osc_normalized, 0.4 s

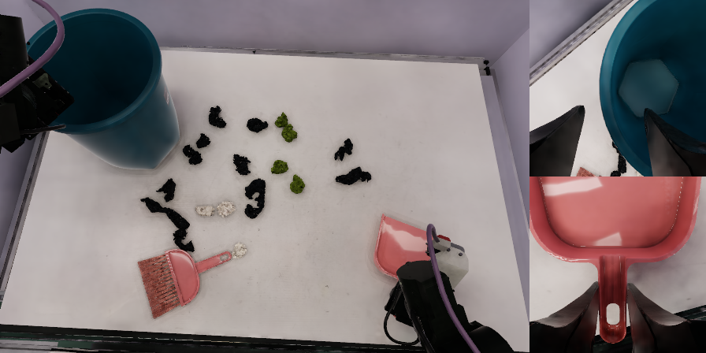R 163 -272 56, 47 -17 -87, -34 -94 0, 25. L 405 369 298, 54 55 -63, 75 -65 7, 60. Camera 147 2 763, 34 1 -94, 4 -100 1

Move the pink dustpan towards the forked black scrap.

[0.140, 0.288, -0.018, 0.004, 0.006, 0.168, 1.00, -0.017, 0.059, -0.083, -0.171, 0.127, -0.025, -0.42]
